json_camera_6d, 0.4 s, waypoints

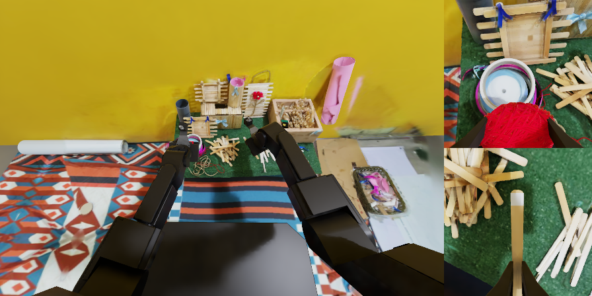R 130 4 703, -15 30 94, 86 -43 27, 7. L -129 -8 676, 7 -27 96, 100 7 -5, 48. Base. Camera 692, 0 -50 -86
{"right": {"position": [0.130, 0.004, 0.703], "rotation": [-0.488, -0.850, 0.198, 0.860, -0.430, 0.274], "gripper": 0.007}, "left": {"position": [-0.129, -0.008, 0.676], "rotation": [0.058, -0.960, -0.274, 0.996, 0.075, -0.052], "gripper": 0.048}, "base": [0.000, 0.000, 0.000]}

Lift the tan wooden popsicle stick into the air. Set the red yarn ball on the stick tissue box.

{"right": {"position": [0.128, -0.005, 0.689], "rotation": [-0.512, -0.854, 0.088, 0.829, -0.465, 0.311], "gripper": 0.002}, "left": {"position": [-0.111, -0.072, 0.669], "rotation": [0.111, -0.944, -0.309, 0.986, 0.144, -0.085], "gripper": 0.005}, "base": [0.000, 0.000, -0.001]}
